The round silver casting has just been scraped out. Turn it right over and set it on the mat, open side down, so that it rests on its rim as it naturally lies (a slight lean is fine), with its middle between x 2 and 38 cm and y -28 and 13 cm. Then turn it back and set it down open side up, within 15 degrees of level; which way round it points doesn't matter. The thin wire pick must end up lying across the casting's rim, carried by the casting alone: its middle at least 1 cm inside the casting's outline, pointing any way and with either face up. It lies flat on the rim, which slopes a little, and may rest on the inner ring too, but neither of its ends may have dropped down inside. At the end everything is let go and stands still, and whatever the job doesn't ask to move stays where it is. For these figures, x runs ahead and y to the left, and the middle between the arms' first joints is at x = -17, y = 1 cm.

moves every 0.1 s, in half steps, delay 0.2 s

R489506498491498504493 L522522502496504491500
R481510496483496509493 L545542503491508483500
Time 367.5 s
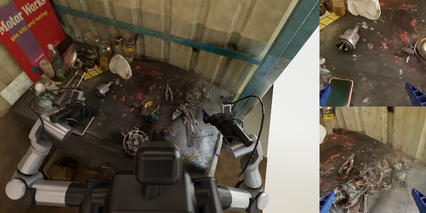C556 R575719396473527592596502527104e611742291 L415718397519557580597502475103e373709297

R485508498486496508500 L538540502490508485500
R485510498484496507489 L539536500492508486500
R480512498481496509489 L548544501489510484500
R480510498479496511494 L555550498487512483500
R487508499487498506500 L533530499492508490500
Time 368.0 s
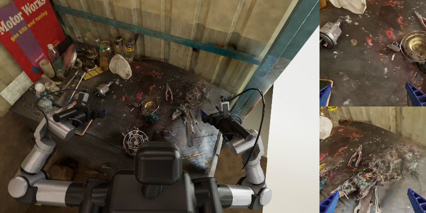C556 R571721395468537587595513530090e613737294 L425727398532559574594488469103e373712298

R487508499487498506490 L537528492490508494495
R481512496481496509490 L551534488485512494495
R480512498479496508495 L558542485482514494500
R487508499487498506500 L535524493489508498500
R485508498486496508489 L536518482486508504500
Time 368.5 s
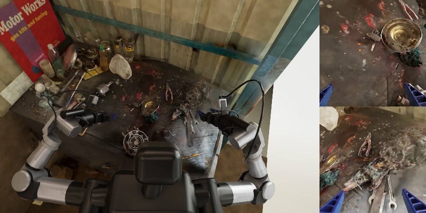C556 R566724394461548579592525530078e614731299 L438737396544564563589476462099e375712303

R479512497478494510489 L549524468481510509500
R480512498478496510495 L551524469482510510500
R477514496477496512490 L552520463481510517495
R473516495474494513490 L553518457478508522495
R480510498481496509494 L540508468488506516500
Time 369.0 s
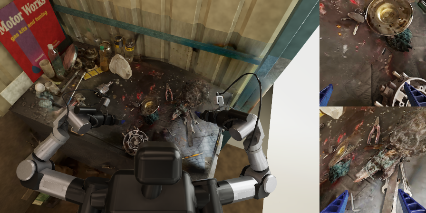C556 R560727393453557568588538528065e615725305 L449743389544576548588475460098e378709312

R479512497478496510489 L538506467489506519500
R471516494471494513490 L544514454482504527500
R482512499481496509495 L534506469487504518500
R480512498481496509493 L530506469489502519500
R469516493473494514493 L538512455484498528500e567460560
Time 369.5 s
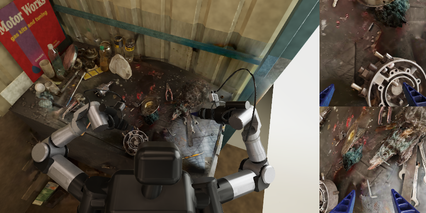C556 R553730391444564552582553523049e613721312 L460747379530589534590485460095e389707329

R466516494469494517500 L545510452483502529500e577450562
R472514497473494514500 L533508459484500528500
R478512498481496509500 L527508470488498521500
R480510498481496509500 L523506477493498517500
R481510496481496509500e493486517 L518506478494498515500e537458512
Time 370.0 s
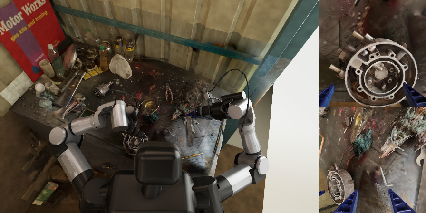C556 R546734390434567533574566513042e609720320 L468749368508598520592500462095e405700343

R483508497484498507500e497484510 L516506481493500512500e527452505
R490508501488498505500 L506502490496498511500
R491504499491498504500 L508502491496498507500
R489506498491498504500 L505502496
R489506498490498506500 L501500498e497466489
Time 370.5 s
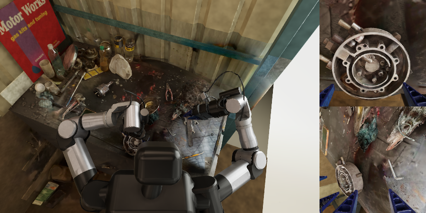C556 R542736389428566522569572506042e606718324 L473751363497599515593508463095e414693346

R489506498490498506500e499490506 Le493456484
R489504498490498506500e500486504 L495498504
R494506499491500504500
R496504500
Le497484494
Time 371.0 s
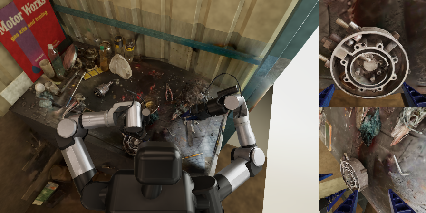C556 R539737388425564515565576501042e605717326 L473751363496599514593509463095e415688345

Le497484494
hold
hold
hold
L497524494
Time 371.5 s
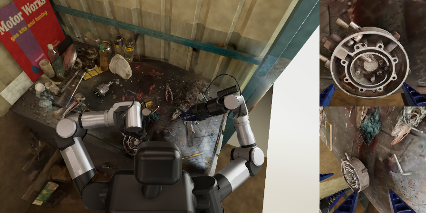C556 R539737388425564514565576499042e605717326 L473751363496599514593509463095e415686344

L494550490
L492558493
L496554500e495512501
L497544501e497506501
Re508484495 L495534501
Re508482495 L498524503
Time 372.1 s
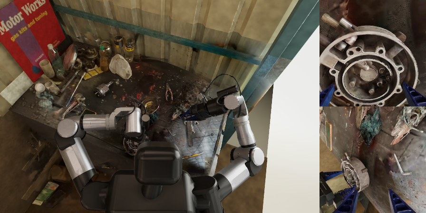C556 R539737388425564514565576499042e605717326 L472762362496599514593509463095e413689345

R505502503 L499522502
L500512500500500500460
L499506497500500500460
L499502497500500500460
L499502497500500500460
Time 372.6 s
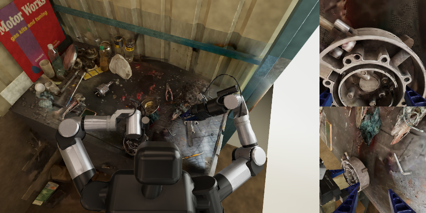C556 R539738388425564514565576499042e606715326 L472767363496599514593509463089e413691345

L498502499500500500460
L499482497
L499464497499500497490
L506456506499498483490
L509464508497498470490
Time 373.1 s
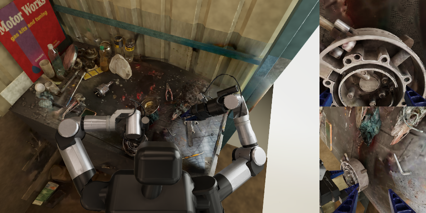C556 R539737388425564514565576499042e606715326 L471765362496599513593508463089e411691344

L509468505494496466490
L508464502495496465490
Re505488496 L509462508495496462490
Re505488496 L509464508495498462490
R483498497508496507500 L510464511495496462490
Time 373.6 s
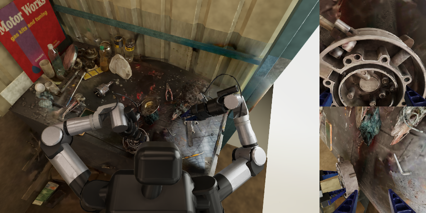C556 R539737388425564514565576499042e606715326 L473758362520598509592485465089e400690337

R465492496515490514500 L508462510495496462490
R452492490517488519500 L509462512495496462490
R448488490519486523500 L510462515495494462490
R446490489522486522500 L509462517495494462490
R445488491522488522500 L509462517494496464490
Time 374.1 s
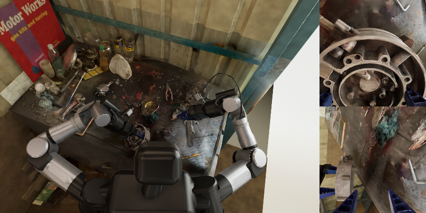C556 R531735388417554515555582513042e606719324 L475748364555584502580449469089e387694325

R446488489521486524500 L508462518494496464490
R446486489521486524500 L509460519495494462490
R446486489522486522500 L507462520493494461490
R446486489522486522500 L507462520492496463490e491538492
R448488490519488523500 L507462520494496464490
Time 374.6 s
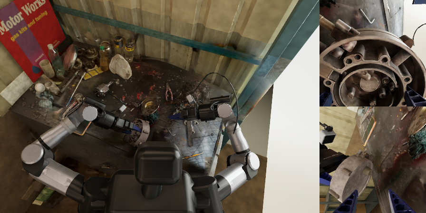C556 R517732386406532513535586537042e603730324 L478740367580561499558423476089e382699320

R448488490521488524500 L510458518493496461490
R450486491519488523500 L508462518494496464490
R457488493515488518500 L505466515495496469490
R470492496512492514500 L506472510495498476490
R474494494510494511500 L507472509495498476490
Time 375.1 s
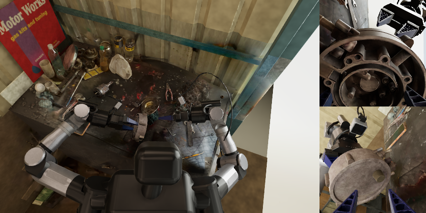C556 R504729384401510506512582556042e594741326 L479732371595532499531407483089e381708319

R477494496508494510500 L505470508496498475490
R480496498507494509500e473518507 L505474508498498480490e504544500
R484496495505496508500 L503476506499500483490e506542501
R492496498504498505500 L502478504500500488490
L501480505497498489490
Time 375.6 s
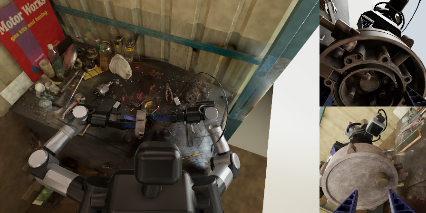C556 R497727383400501501501577564042e588745328 L480727373599514499514402487089e382716318

L502476504497500485490
L502476504499500483490e509540501
L502476504499500483490e510544499
L502480501500500488490
L500488500
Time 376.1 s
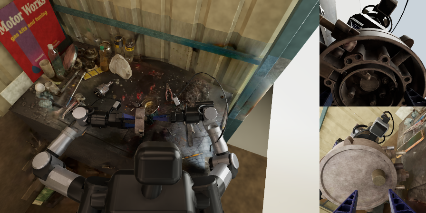C556 R497727383400500500500576565042e587746328 L481725374600505500505401489089e383722319

L500488500
L500488500
L501488498
L503488499
L503488499
L501488498
L501488498
L502488501
L502488501
L501488498
L501488498
L501488498
L501488498
L501488498
R485504503 L501488498
R472508504497502501500 L500488500
R468508502 L502488501
R474506501 L502492501
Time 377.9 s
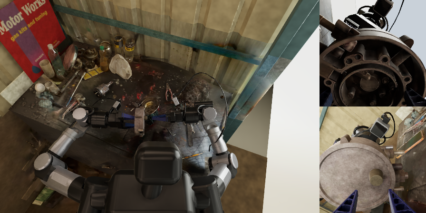C556 R496727383400500500500576565042e586747328 L481724374600501500501401489089e383725318

R481504500 L501492498
R486500501 L501492498
R486500501 L501492498
R486500501 L500492500
R487500499 L500492500
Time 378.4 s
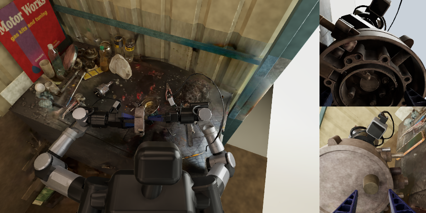C556 R490729384400499501500577564042e583748329 L481723374600501500501401489089e383725318

R487498499 L500492500
R487498499 L500492500
R492498498499500502460 L500492500
R497498498499500502460 L500494500
R498502499500500500473 L501496498
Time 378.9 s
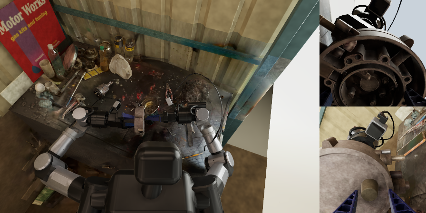C556 R487728384400499501500577564035e582748330 L480723374600501500501401489089e383725318

R499506502498500499478 L501496498
R499506502498500499478 L501496498
R499506502499500497478 L501496498
R500504500 L502496497
R500506500 L502496497
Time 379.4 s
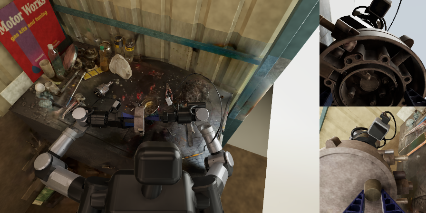C556 R487728384400498501499577564023e582748330 L480723374600501500501401489089e383725318

R500506500 L502498497
R500506500 L501498498
R500506500 L501498498
R499506502
R499506502
R500506500
R500506500
R499506502
R499506502
R499506502
R499506502
R499506502 L501498498500500500514
R499506502 L501498498500500500508
R499506502 L501498498500500500505
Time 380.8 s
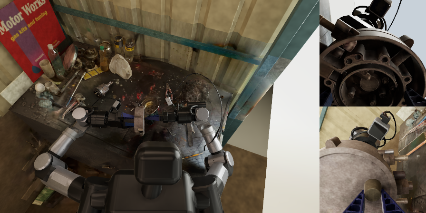C556 R487728384400498501499577564023e582748330 L480723374600500500500401489090e383725318

hold
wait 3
R512502500 L481502500
R523500500500500496490 L462502501
R536504498500502481490 L454502508
R536502494499502469490 L456506511
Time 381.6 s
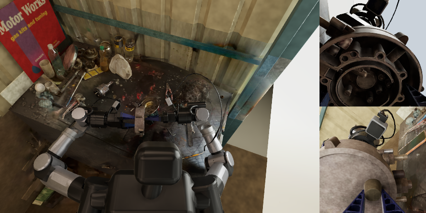C556 R488729383400500500500577563023e583747330 L479722373600500498500401489098e383725318

R528502484501500466490 L460510509e499516490
R518496481501500466490 L464518506497496505500e500522488
R514504480500500465490 L470514508
R510502478501498466490 L473514507
R505504480501498466490 L474514505
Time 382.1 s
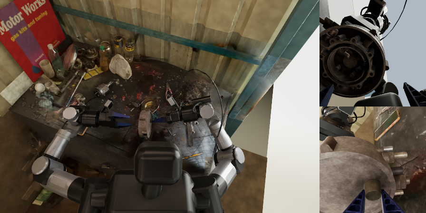C556 R496734381405531502526575561023e591735332 L470720373600499499499401488097e382726316

R502506480501500466490 L475514506
R500508481501500466490 L477516507e502512497
R499510483500498465490 L480516507e504514498
R496510484500498465490 L487514506
R493512484500500465490 L494516506
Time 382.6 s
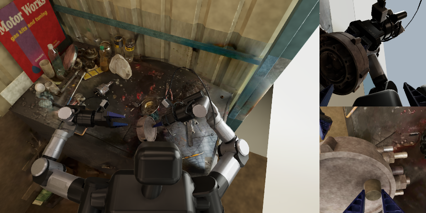C556 R499740377422562503551562560023e592722338 L464719373600499499499401488097e382726315

R489514484500498465490 L497518505
R486514485501498466490 L497518505
R486516489499500467490 L496518507
R486518489499498467490 L496518507
R485520491500498465490 L498514503
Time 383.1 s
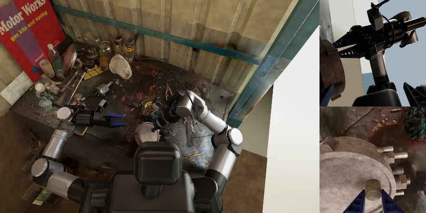C556 R499747374449586502570541558023e581710346 L464719374600499499499401488097e382727315

R485522491498500464490 L499512502e504512500
R483524493498500464490e425446516 L499512502e504514500
R482526494498500464490e422444510 L497508501
R485524498500500468490 L499510502
R484524495499500469490 L499512502
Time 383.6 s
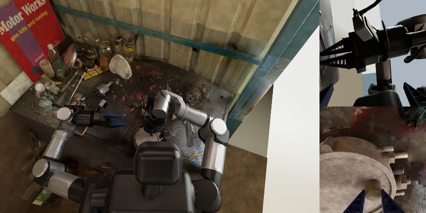C556 R496755372481598500580515558022e563701352 L463720374600500500500401488097e382728315

R489524498500502481490 L498512503
R492524498499500495490e481480496 L498512503
R498524496e499478497 L498510503
R503520495 L499510502
R502512497499500497521 L499510502
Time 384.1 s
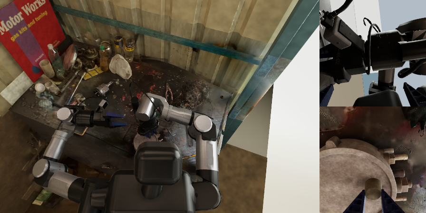C556 R493762372498600500582501557022e550696352 L463720374600500500500401489097e382729315

R502510497499500497521 L498510503
R502506497498500499516 L498510503
R495504492 L498512503
R495504492 L498512503
R495502492 L498510503
